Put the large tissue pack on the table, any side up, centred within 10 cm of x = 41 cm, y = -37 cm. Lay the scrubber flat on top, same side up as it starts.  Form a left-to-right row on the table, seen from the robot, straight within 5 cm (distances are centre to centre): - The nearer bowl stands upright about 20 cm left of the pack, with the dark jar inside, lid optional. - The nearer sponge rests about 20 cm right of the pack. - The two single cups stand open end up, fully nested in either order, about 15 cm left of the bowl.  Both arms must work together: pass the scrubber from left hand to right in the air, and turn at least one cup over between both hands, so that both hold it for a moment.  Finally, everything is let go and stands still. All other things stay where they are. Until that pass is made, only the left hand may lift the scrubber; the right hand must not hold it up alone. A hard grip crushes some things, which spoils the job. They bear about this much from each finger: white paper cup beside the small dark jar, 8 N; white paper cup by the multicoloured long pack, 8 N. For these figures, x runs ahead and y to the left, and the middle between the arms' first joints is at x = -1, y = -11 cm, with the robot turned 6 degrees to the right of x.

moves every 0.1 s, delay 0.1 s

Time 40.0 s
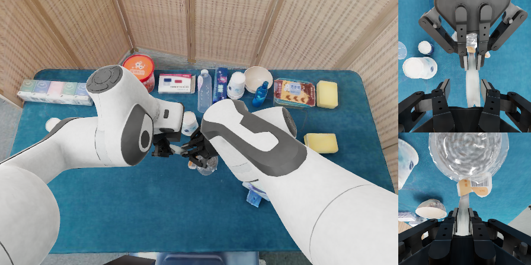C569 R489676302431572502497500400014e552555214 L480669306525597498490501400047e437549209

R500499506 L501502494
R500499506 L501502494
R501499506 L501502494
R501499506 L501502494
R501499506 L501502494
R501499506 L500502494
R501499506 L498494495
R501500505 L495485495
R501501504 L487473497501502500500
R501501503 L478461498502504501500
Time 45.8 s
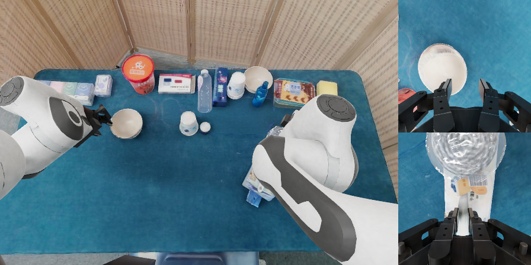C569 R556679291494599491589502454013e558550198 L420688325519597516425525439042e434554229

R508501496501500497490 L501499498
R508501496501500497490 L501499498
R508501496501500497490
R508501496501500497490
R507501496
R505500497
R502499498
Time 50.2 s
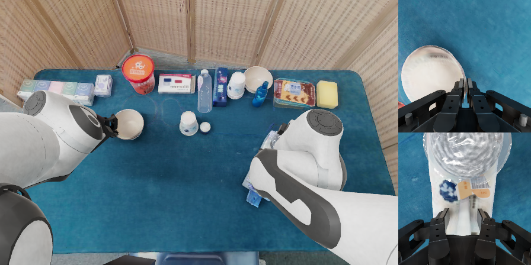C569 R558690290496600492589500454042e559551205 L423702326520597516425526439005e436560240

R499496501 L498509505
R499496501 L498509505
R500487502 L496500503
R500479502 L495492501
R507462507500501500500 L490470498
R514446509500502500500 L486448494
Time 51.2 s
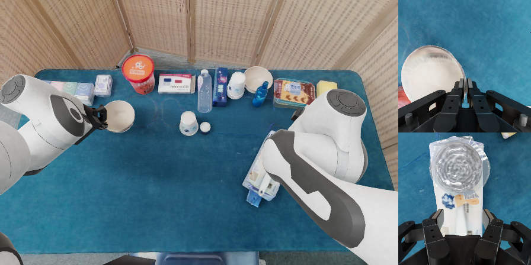C569 R564678296497600494585500447065e560550201 L418687328519597517424525440005e433555231

R523491505499512500514 L519467474498503500496
R524494508499513499500 L531477472498506500496
R528495513499515499500 L540480470497508501496
R531495516499516499500 L548485471498508501496
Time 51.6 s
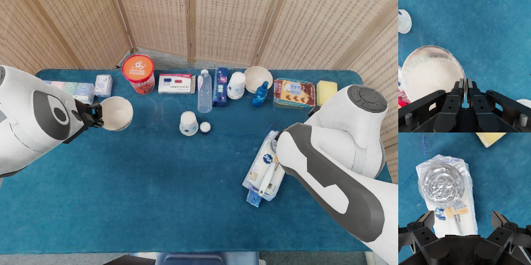C569 R572677298497600496577500436085e561550202 L421676324521596517422527443005e431551219

R532496517499517500500 L550489471498508501496
R532496517499517500500 L551493471498508500496
R523496513499512500500 L537495475498506501496
R523495512499512500500 L536496476499506501496
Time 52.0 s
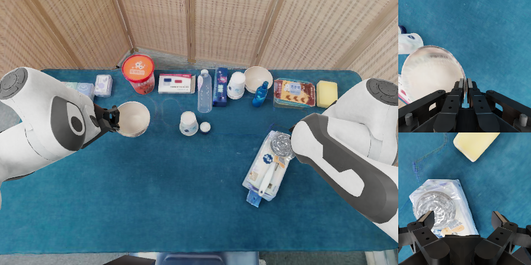C569 R582677303497600497565500424085e564552206 L436674319522596514418526450005e432549213

R523495513499513500500 L537496477499507502496
R527494514499515500500 L542496476500507502496
R522493511499511500500 L534496479500506502496
R523494512499511500500 L536496479500506502496
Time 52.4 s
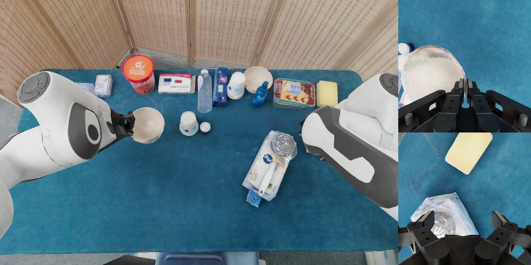C569 R589677307498600498554500416085e566553210 L447674315524597511414526456005e433549211

R524494513499513500500 L536496479501506502496
R527493515499515499500 L541496478501507502496
R522493512499511500500 L533497481501505502496
R523494513499511500500 L534497480501505502496
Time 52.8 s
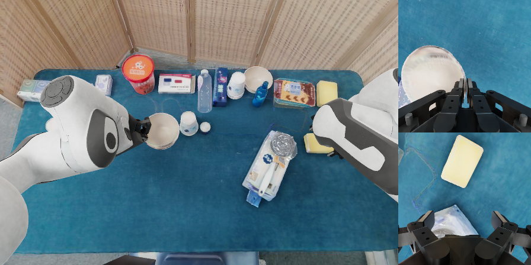C569 R597677311498600499542499409085e568555213 L459674311524597509411526462005e434549209

R524496514499513500500 L535497480501506502496
R527496516500515500500 L540496479501507502496
R521496513500512500500 L532496482501505501496
R520501512500512500500 L534497481501505501496
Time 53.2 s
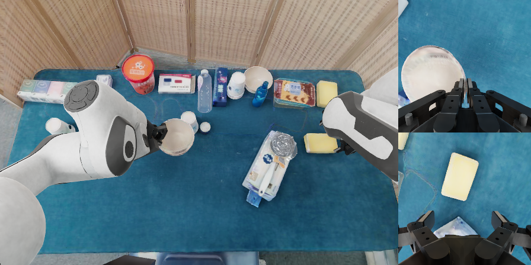C569 R604678315499600499529500404085e571557217 L470674307525597507409526468005e436548208

R519506512500513500500 L535498481501506501496
R521510514500515500500 L541499479501506501496
R517508512500511500500 L533499482501504501496
R513513511501511500500 L533507483501505501496
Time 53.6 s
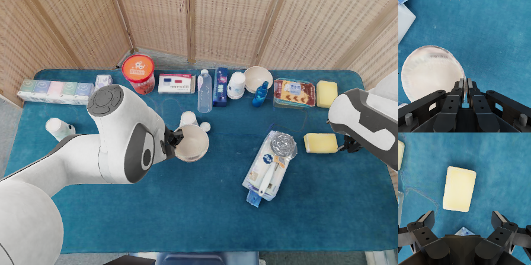C569 R610681317500600499516499401085e573560221 L481674304525597505406525475005e437548207

R508518509501513500500 L531516483501505500496
R505523508502515500500 L534525483501506500496
R502516507501511500500 L526524487501505501496
R500511506501506500500 L521532490500504501496
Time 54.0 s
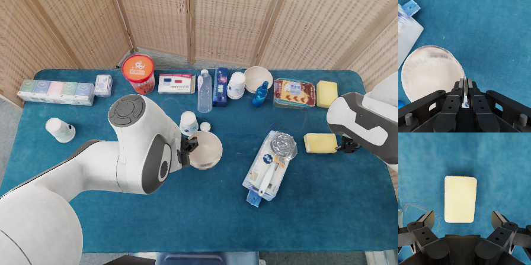C569 R614689319501600499503499400085e575563226 L490676299525597505405526481005e439549208

R499505505501503500500 L515534494
R498501505 L512535496500502501496
R498499505 L511534496
R498499505 L511529497
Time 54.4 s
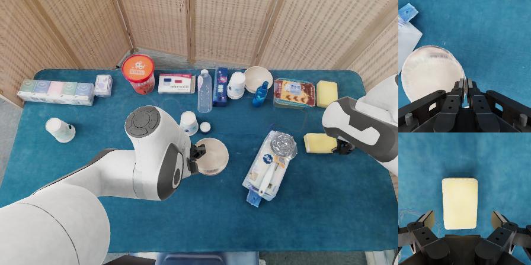C569 R614694319501600499500499400085e576566229 L495683297525597504405526483005e443550213

R498498504 L510523497
R498496504 L509518499
R498494504 L508515500
R498492504 L508513500
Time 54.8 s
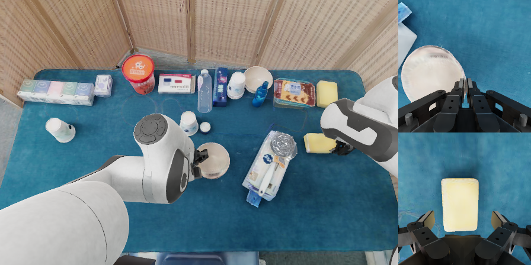C569 R614696319501600499499499400085e577566230 L496690296525597504405525483005e447551217

R498491504 L508513501
R498491504 L508514501
R498493502 L508514501
R497495500 L507512501
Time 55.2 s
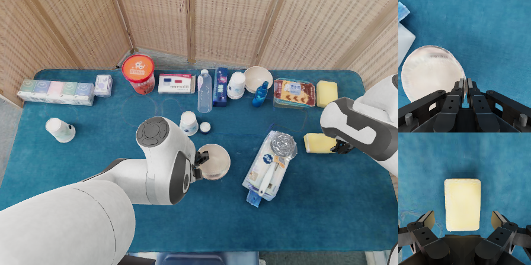C569 R614695320502600500500500400085e576566230 L497692295525597504405525483005e448552219

R497496498 L507509502
R498496497 L506507502
R498496497 L506505503
R498496497 L506505502
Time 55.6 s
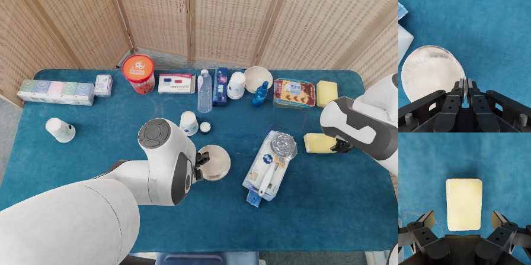C569 R614694321502600500500500400085e576566230 L497693295525597504405525483005e449552220

R497496497 L506505502
R497496497 L506505502
R497496497 L506505502
R497496497 L505505502
R497496497 L505505502
R497496497 L503504501
R497497497 L501503501
R497498497 L501502501
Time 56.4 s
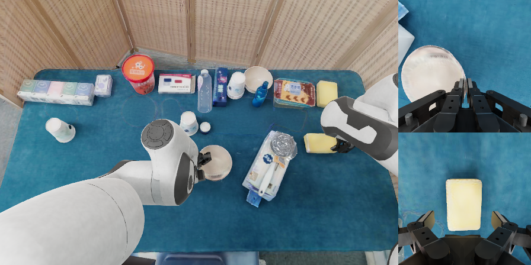C569 R614694321502600500499500400085e576566230 L499694295525597504404525484005e450553221

R497499498 L500501501
R498500498
R498501498
R498501497
R498501497
R498501497
R498501497
R498501497
R498501498
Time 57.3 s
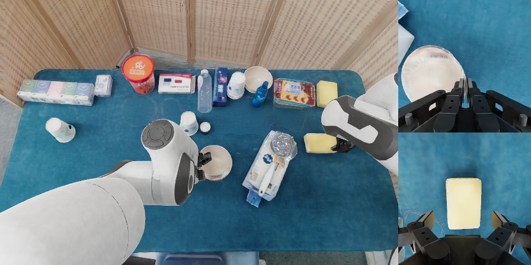C569 R614693321501600500499500400085e576566229 L499694295525597504404525484005e450553221

R499500498
hold
hold
hold
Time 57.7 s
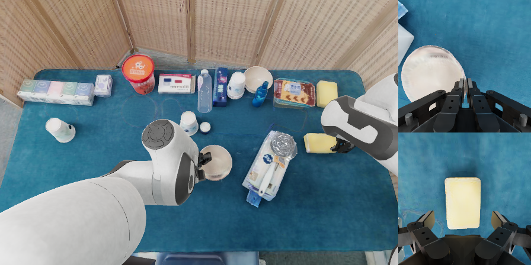C569 R614694320501600500499500400085e576566229 L499695295524597504404525484005e450553221

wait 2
R500504499 L500503499
R500509500 L500506499
R500522500 L500513498
R501533502 L500520498
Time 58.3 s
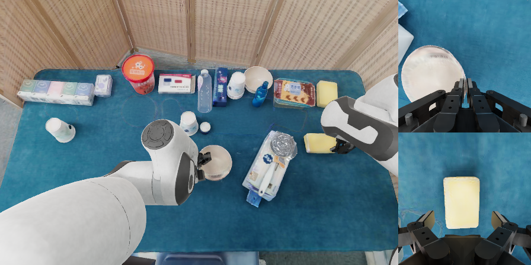C569 R614694319501600499498499400085e576566230 L499695295525597504405525484005e450553222

R502544504 L500520497
R503553507 L501519497
R504549508 L502513498
R504541509 L503508499
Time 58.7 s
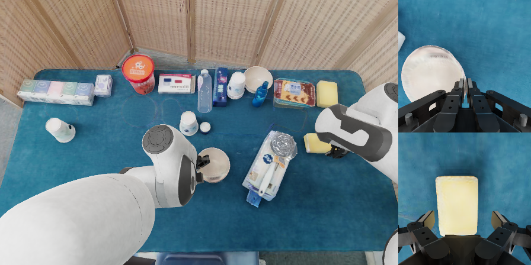C569 R613703318501600499498499400085e577569232 L498701295524597504404524484005e453555225

R504528511 L503503500
R504518512 L503500501
R504511513 L502500500
R504509513
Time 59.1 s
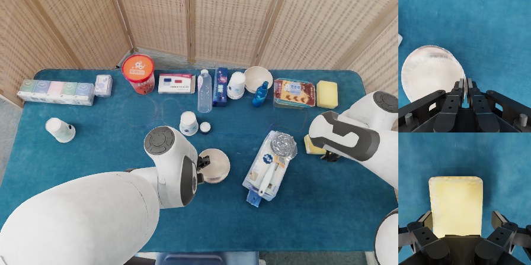C569 R613710317501600498498498400085e578572236 L498702295524597504404524484005e454556226

R504508513
R504509512
R503509512502498500460 L502500500500501499532
R503509511502498500460 L501500500500501499532
R503509511501499500460 L500500501500501500531
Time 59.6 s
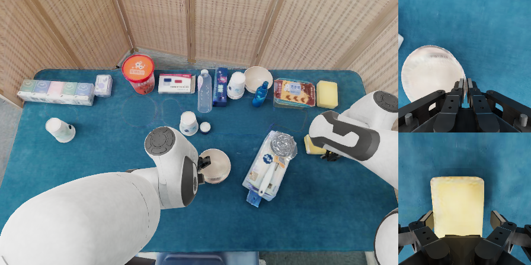C569 R613710317501600499499499400074e578572236 L499702294524597504404525485011e454556226

R503509511501499500460 L499500501500500500518
R503510511501499500460 L498500501500500500507
R503510511501499500460 L498500501
R503510511501499500460 L498500501
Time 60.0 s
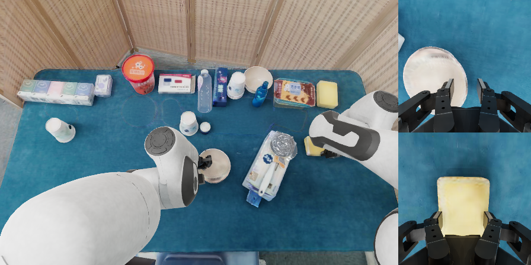C569 R613710318501600499499499400055e578572236 L499702294525597504404525485036e454556226

R503510511 L498500501
R503510511 L498500501
R503509510
R502509508
R501508505
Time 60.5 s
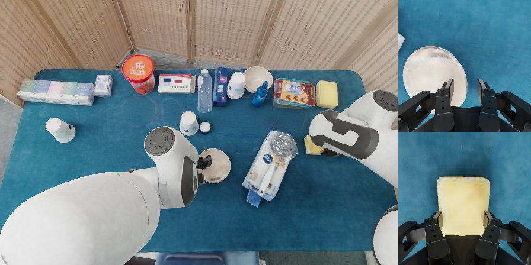C569 R614710319501600499500499400055e578573237 L499702295525597504404525485036e454556227

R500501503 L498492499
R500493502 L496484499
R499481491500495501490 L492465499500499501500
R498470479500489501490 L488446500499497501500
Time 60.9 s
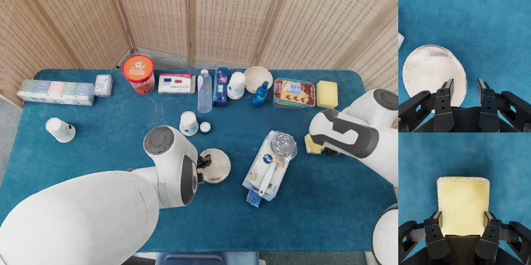C569 R614710320501600500500500400055e578573236 L498701295525597505404525485036e453555226

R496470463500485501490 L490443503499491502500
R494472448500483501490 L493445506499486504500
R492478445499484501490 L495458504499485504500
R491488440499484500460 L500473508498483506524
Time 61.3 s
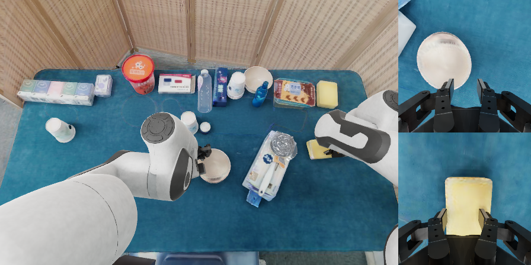C569 R615705315500600500515500401042e578569232 L497689300522597508405523478036e448552220

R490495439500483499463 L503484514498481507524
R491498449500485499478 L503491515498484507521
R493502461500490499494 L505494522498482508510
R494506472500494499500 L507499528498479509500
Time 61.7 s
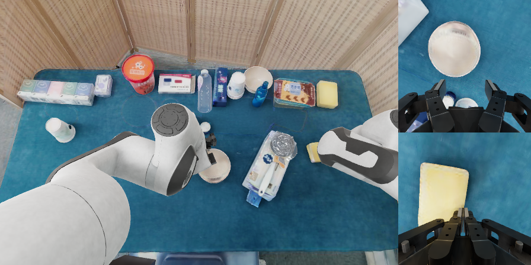C569 R614705303499600500528500404001e578564226 L499683303516598511408519465060e446551217

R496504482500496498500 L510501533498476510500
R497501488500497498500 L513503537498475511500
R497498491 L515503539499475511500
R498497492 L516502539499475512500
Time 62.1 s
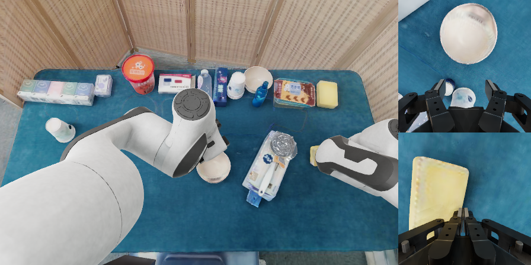C569 R613707298499600500531500405001e578563224 L502682312507599512417513446060e449553223

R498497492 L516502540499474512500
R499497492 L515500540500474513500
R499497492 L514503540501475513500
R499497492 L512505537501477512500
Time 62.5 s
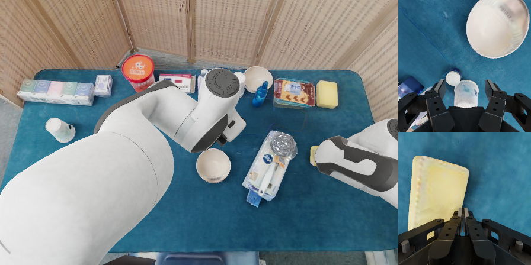C569 R613708298499600500532500405001e578563224 L507683324494599510434504425060e457559232

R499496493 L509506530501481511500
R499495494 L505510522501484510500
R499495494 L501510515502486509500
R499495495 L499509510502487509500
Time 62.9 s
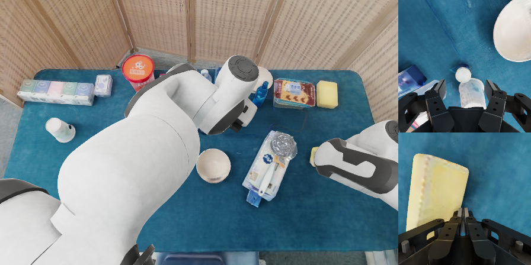C569 R612708297500600500534500406001e578563224 L511687331486599508448499415060e464566239

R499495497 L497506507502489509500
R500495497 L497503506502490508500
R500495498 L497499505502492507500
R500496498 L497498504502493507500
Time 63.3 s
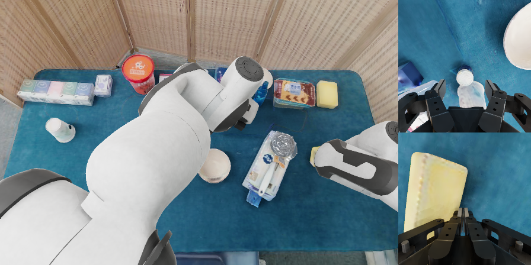C569 R612708297500600500534500406001e578563224 L512691333482598505456497410060e468570243

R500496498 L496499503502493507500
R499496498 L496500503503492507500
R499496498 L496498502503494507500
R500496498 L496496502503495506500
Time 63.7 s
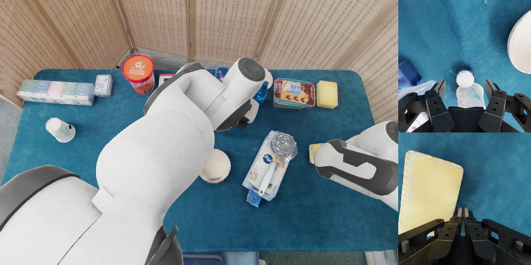C569 R612708297500600500534500406001e578563224 L512694333480598504461496408060e469572244

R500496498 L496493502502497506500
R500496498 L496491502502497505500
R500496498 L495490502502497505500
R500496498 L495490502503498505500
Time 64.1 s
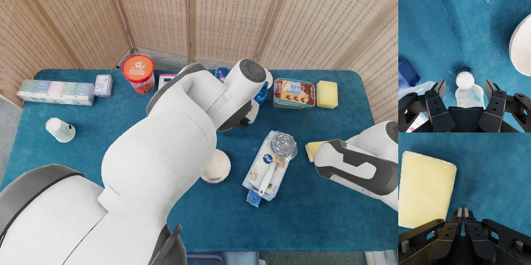C569 R612708297500600500534500406001e578563224 L512695333479598504462496407060e470573244

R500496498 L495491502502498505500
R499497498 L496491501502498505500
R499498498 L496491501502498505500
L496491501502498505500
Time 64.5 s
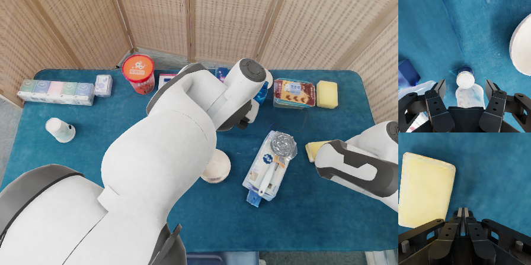C569 R613707296501600500533500406001e578562223 L512694334479598504462496407060e470573244

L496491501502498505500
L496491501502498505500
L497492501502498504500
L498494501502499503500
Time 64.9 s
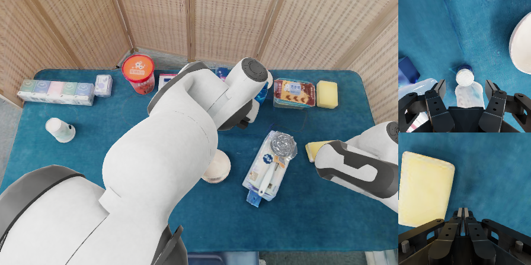C569 R612707296501600500533500406001e578562223 L511693334477597505464496407060e471573244

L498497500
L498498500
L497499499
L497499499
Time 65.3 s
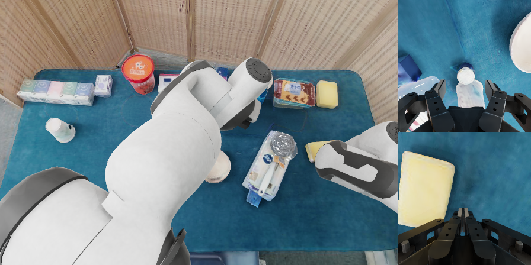C569 R612707296501600500533500406001e578562223 L512693334475597506464496407060e471573243

L497499499
L498499499
L498499499
L498499499
L498499499
L498499499
L499499499
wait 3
R500493501
R500486502
R501471509500506500540
R503457517500511500540
R504460526500513500540
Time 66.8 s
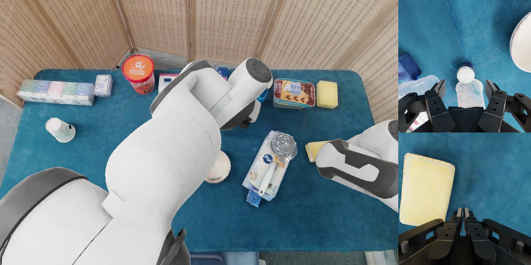C569 R612704297501600500530500405010e577561222 L511692334475597506464496407060e471573243

R504470530500512500540
R503484530500510500540
R501495526500508501540
R501502522500506501528
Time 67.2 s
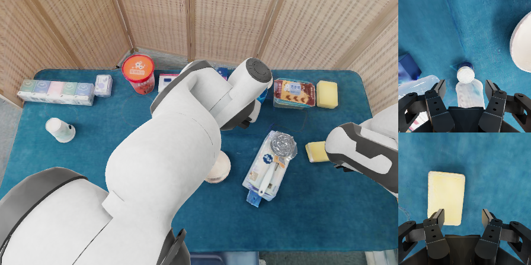C569 R614694303501600500520500402056e576559219 L511692334475597506464496407060e471573243

R502505519499505501515
R502506518499504501500
R501506517499504501500
R501505518499504501500
